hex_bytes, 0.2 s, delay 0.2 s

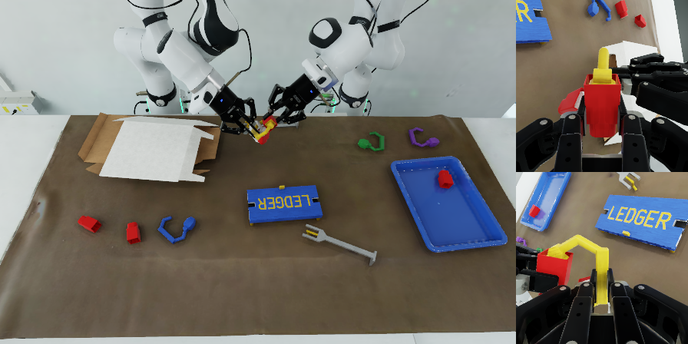R 3 678 628, 67 71 -22, -71 51 -49, 14. L 51 653 655, -72 62 -30, -69 -70 19, 31. Camera 876, 2 82 58, 100 -2 0

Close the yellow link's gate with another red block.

7E07E77FD7F180E8CEFF57FA8058118088A17F1FF4
